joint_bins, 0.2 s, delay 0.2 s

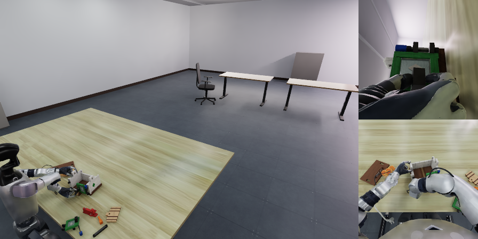R joints -78 12 118 39 -58 -59 52, 285 -43 54, 78 -62 2, -3 -6 -100, 14, tips -5 82 131, -3 110 131, -11 81 87, -26 81 86, -39 85 77. L joints -22 44 -40 -3 -16 18 15, 348 76 111, 23 -86 -45, 97 24 4, 34, tips 1 75 134, 0 123 135, 12 82 88, 27 82 88, 40 85 79. Camera -206 -1270 1109, 76 50 -41, 55 -84 0

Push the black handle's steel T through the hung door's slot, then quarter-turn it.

135 138 127 151 131 130 132 0 128 128 128 128 128 128 128 128 128 128 128 128 128 128 128 128 128 128 128 128 128 128 0 128 128 128 128 128 128 128 128 128 128 128 128 128 128 128
